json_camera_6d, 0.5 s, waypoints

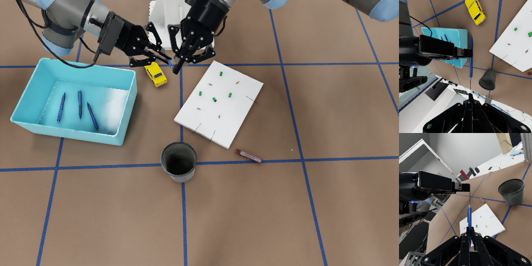R -93 -207 718, 83 37 42, -52 79 34, 9. L -55 -155 620, -51 79 34, 83 36 42, 0. Camera 802, 5 -41 -91
{"right": {"position": [-0.093, -0.207, 0.718], "rotation": [0.205, 0.496, -0.844, -0.517, 0.786, 0.337], "gripper": 0.009}, "left": {"position": [-0.055, -0.155, 0.620], "rotation": [-0.206, -0.501, 0.841, 0.834, 0.360, 0.419], "gripper": 0.000}}

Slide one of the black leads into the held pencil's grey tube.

{"right": {"position": [-0.093, -0.207, 0.718], "rotation": [0.205, 0.496, -0.844, -0.517, 0.787, 0.337], "gripper": 0.000}, "left": {"position": [-0.056, -0.159, 0.624], "rotation": [-0.206, -0.497, 0.843, 0.833, 0.364, 0.418], "gripper": 0.000}}
